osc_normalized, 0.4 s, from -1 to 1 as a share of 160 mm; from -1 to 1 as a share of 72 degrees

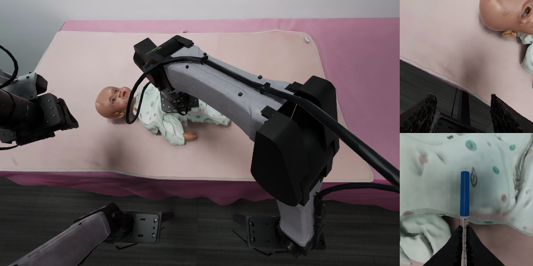R 351 69 99, 29 -4 -96, 13 -99 8, 6. L 219 339 205, 23 11 -97, 45 -89 0, 56. Camera 57 2 552, 41 3 -91, 3 -100 -2

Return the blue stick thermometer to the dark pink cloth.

[-0.038, -0.698, 0.021, 0.001, 0.004, -0.099, 1.00, 0.000, 0.000, 0.000, 0.000, 0.000, 0.000, -0.19]
